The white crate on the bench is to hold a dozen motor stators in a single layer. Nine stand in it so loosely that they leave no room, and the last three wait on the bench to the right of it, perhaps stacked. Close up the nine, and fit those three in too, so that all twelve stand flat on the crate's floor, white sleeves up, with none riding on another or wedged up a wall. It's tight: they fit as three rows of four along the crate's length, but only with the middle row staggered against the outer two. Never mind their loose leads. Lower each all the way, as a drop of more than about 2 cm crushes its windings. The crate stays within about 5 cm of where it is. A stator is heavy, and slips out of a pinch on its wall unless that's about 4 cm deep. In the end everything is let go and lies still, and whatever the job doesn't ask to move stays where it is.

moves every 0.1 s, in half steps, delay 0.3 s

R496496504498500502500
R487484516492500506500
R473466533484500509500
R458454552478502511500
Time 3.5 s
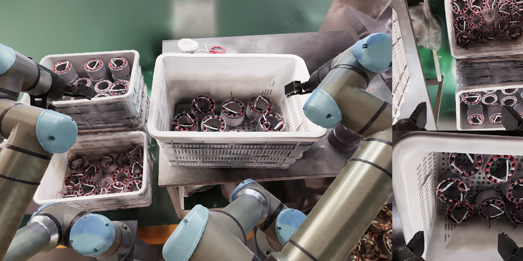C557 R584645376496589546400497498087 L403642374501588547400500501088

R439450570472502511500
R421454585466502507500
R400462596462502503500
R382474602464502497500
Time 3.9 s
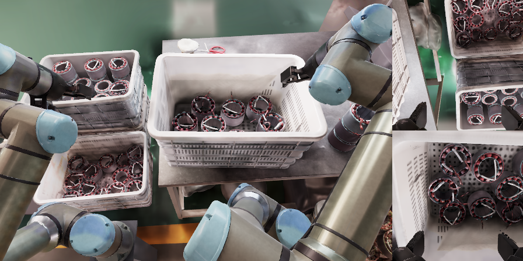C557 R578639383491593536400491499087 L403642374501588547400500501088

R368486597466502493500
R363498585472502487500
R371508567477502485500
R392512548484500487500
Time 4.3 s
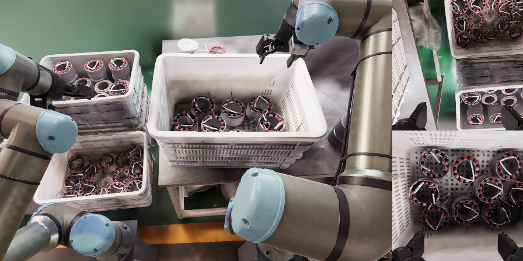C557 R560632400491599515401490503087 L403642374501588547400500501088

R431510527490500492500
R468506511
R494502504
hold
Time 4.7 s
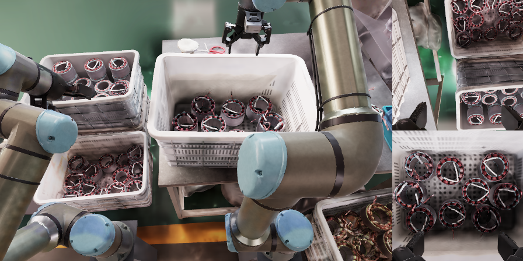C557 R538633412499600501400499504087 L403642374501588547400500501088

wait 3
R502508504
R503530518
R505562536502500500500
R508594552
R512620558504500500500
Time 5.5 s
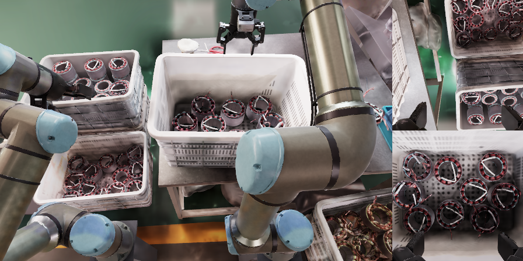C557 R535635413500600500400500504087 L403642374501588547400500501088

R516642559506500500500
R516658553506500500500
R518668543506500500500
R519668531
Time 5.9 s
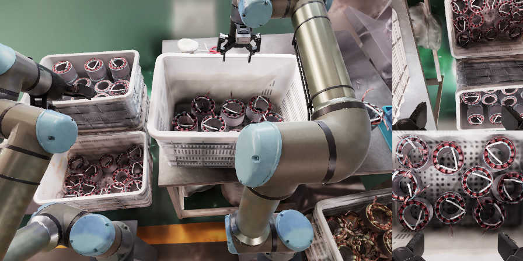C557 R537652423500600502400500504087 L403642374501588547400500501088

R519664519506500500500
R518652507
R516634495506500500500
R512610488
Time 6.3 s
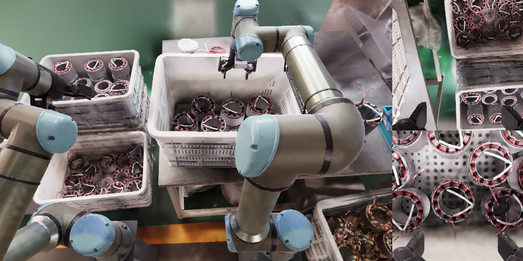C557 R540683430500600506400500504087 L403642374501588547400500501088

R509584486
R506552490
R502524496
R500506500
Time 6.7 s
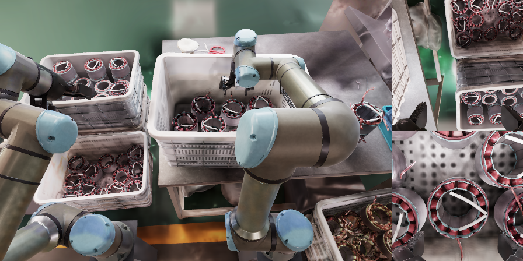C557 R543706429500600509400500504087 L403642374501588547400500501088

hold
hold
hold
R500510500502500500460
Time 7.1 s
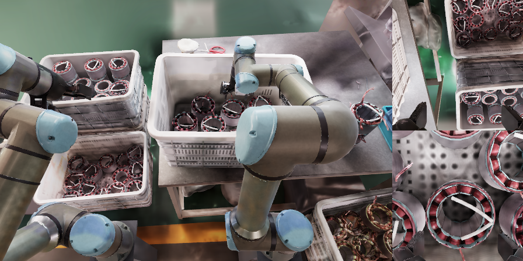C557 R544711429500600509400500504087 L403642374501588547400500501088

R500522500502500500460
R500532500500500500460
R500532500500500500460
R498532500500500500460
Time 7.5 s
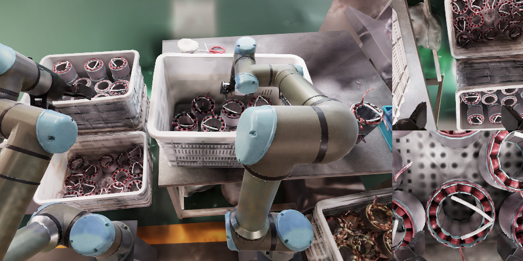C557 R544711429500600509400500504078 L403642374501588547400500501088

R498532498500500500460
R498532500500500500470
R500532500500500500485
R500532500
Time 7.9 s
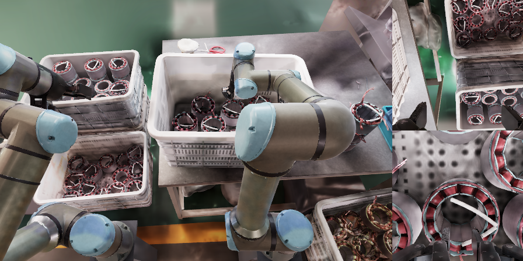C557 R544717429500600510400500504022 L403642374501588547400500501088

R500532498
R500532498
R500534498
R500532502
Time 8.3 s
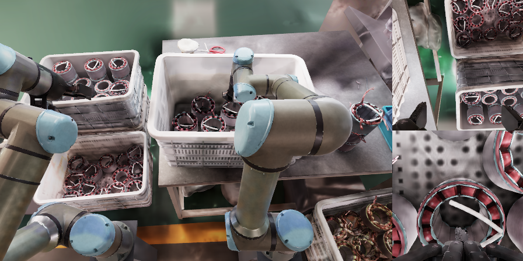C557 R544722429500600510400500504000 L403642374501588547400500501088

R500530506
R501520516
R501512522
R501504528
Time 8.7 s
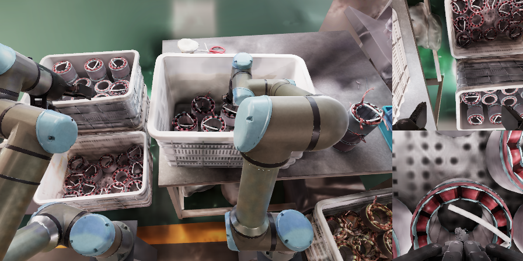C557 R544728430500600510400500504000 L403642374501588547400500501088

R499504528
R497500532
R497500532
R497500526
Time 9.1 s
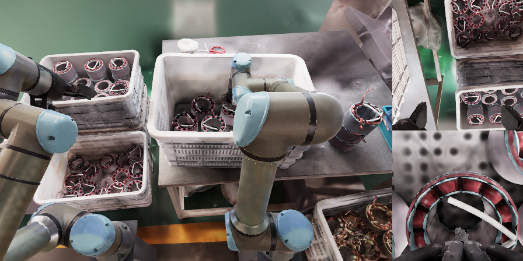C557 R544730433500600510400500504000 L403642374501588547400500501088

R499500520
R499500514
R500500512
R500500508
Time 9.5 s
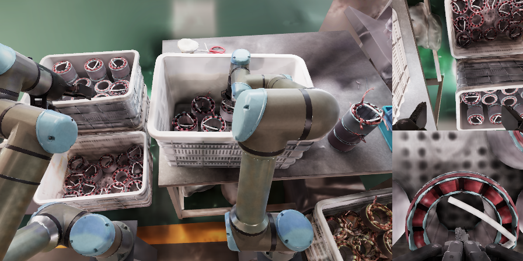C557 R543730438500600510400500504000 L403642374501588547400500501088

R500500508
R500496504
R500494502
R500480498
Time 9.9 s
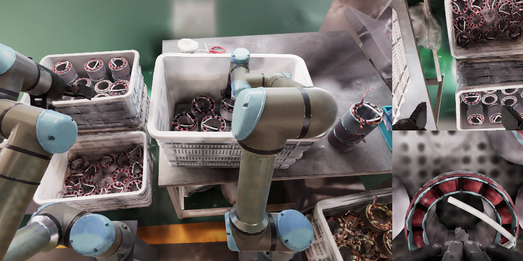C557 R543730440500600509400500504000 L403642374501588547400500501088

R500466496
R498450492
R498442492
R498428496
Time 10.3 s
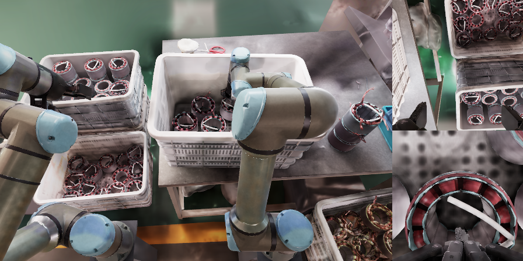C557 R543729440500600509400500504000 L403642374501588547400500501088

R500420498
R500446500
R500476500
hold
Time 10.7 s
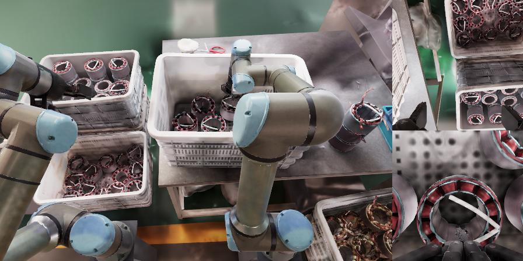C557 R543718439500600509400500504000 L403642374501588547400500501088

hold
R458508496496500500500
R365526483488496502500
R281546462482494499500
R298544454484494499500
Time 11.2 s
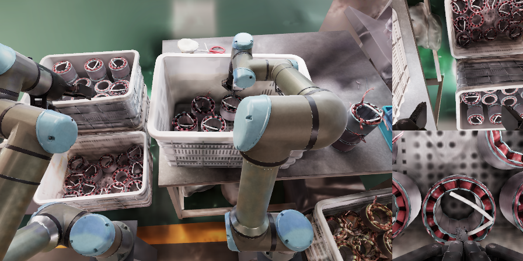C557 R542713439500600510400500504000 L403642374501588547400500501088

R393524470492498498500
R474506491
hold
hold
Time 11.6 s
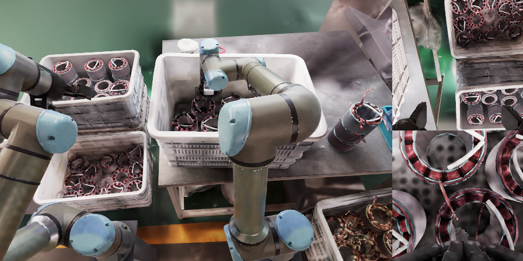C557 R511720433500600501400500501000 L403642374501588547400500501088

hold
R500512500
R500524502
R500532502
R500534500
R502532498
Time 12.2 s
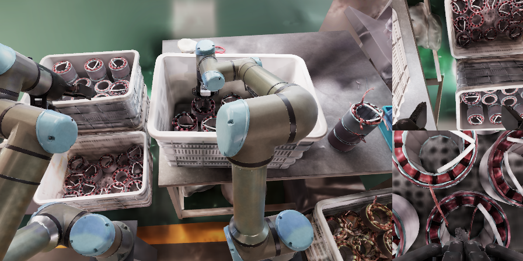C557 R509721433500600500400500501000 L403642374501588547400500501088

R502532498
R512526498
R520522499
R528512501
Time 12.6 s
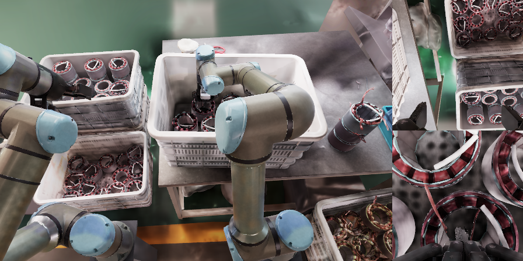C557 R509727433500600500400500501000 L403642374501588547400500501088

R530504503
R532500505
R532498505
R528498505
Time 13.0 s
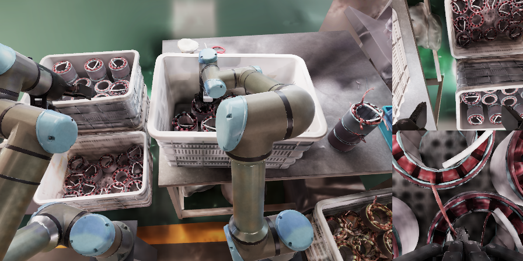C557 R512730433500600500400500501000 L403642374501588547400500501088

R522498503
R516496503
R514498503
R512498502
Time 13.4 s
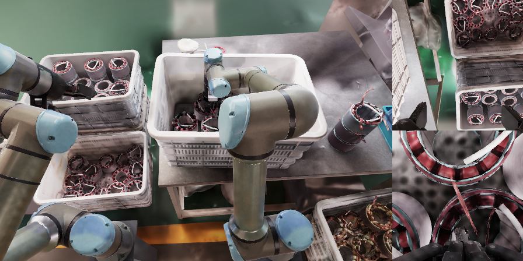C557 R517730434500600500400500501000 L403642374501588547400500501088

R510498502
R506496500
R502494500
R498480500
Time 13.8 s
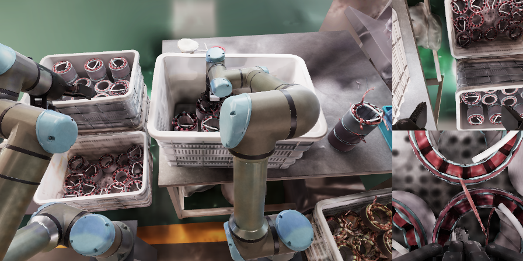C557 R519730434500600500400500501000 L403642374501588547400500501088

R494468500
R490448502
R490442502
R494428502
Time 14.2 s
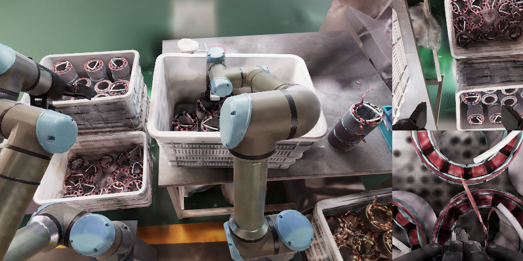C557 R519729434500600500400500501000 L403642374501588547400500501088

R498420500
R500444500
R500474500
hold
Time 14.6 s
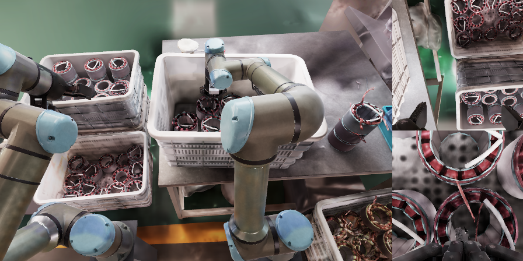C557 R518718434500600500400500501000 L403642374501588547400500501088

hold
R491502484498494502500
R470510445492482508500
R444518388481464515500
R426524339475450523500
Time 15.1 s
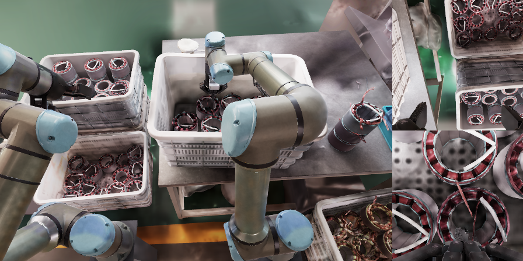C557 R518713434500600500400500501000 L403642374501588547400500501088

R417526307473442529500
R422524297473442531500
R431518309477448531500
R448512342481458527500
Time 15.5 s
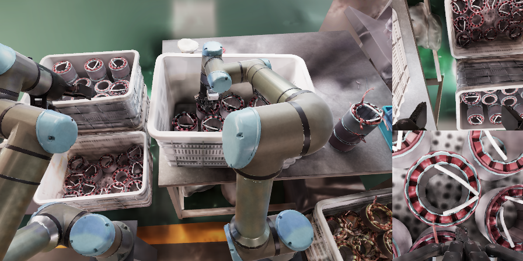C557 R508717412491599487403489478000 L403642374501588547400500501088

R468506397487474520500
R486502453494488508500
R496500488
hold
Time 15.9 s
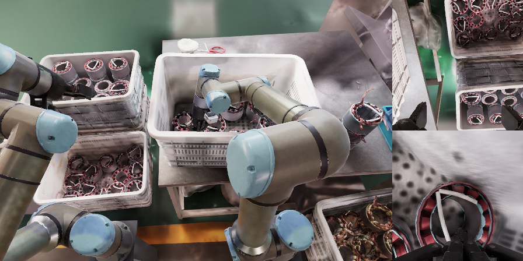C557 R496720380480593469418467453000 L403642374501588547400500501088

hold
hold
R500512500
R502522500
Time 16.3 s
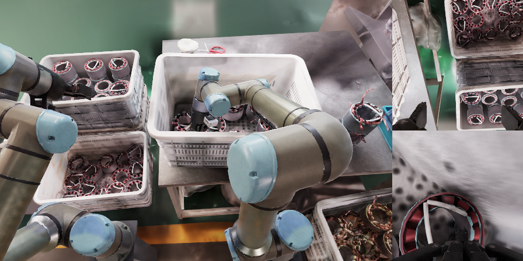C557 R495720376479592467420465451000 L403642374501588547400500501088

R502532500
R502534500
R500534500
R500534500
R492528498
R482524495
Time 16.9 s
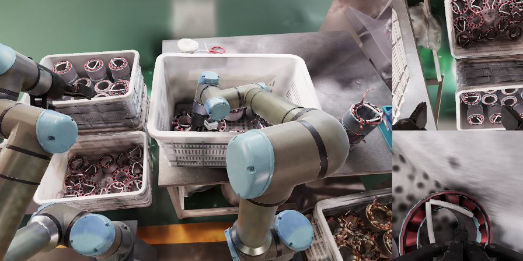C557 R495725376479592467420465451000 L403642374501588547400500501088

R472514495
R470508495
R470502497
R468500497
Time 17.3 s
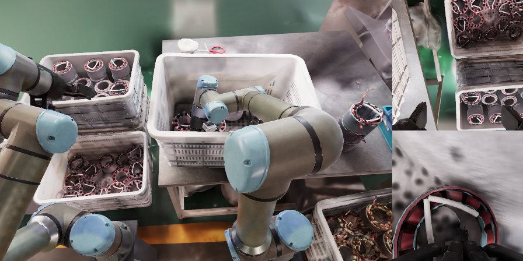C557 R493730376479592467420465451000 L403642374501588547400500501088

R466500495
R466500495
R466502495
R466502497
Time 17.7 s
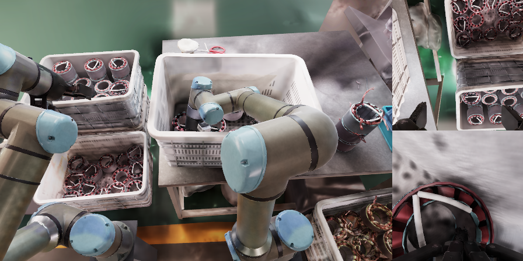C557 R488730375480592467420465451000 L403642374501588547400500501088

R466502497
R466502497
R472502497
R478502497
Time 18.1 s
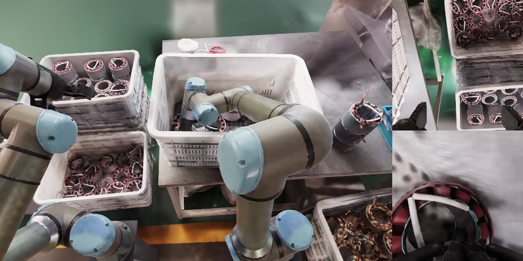C557 R483730375480592467420465451000 L403642374501588547400500501088

R484500497
R486500497
R488500498
R490502498
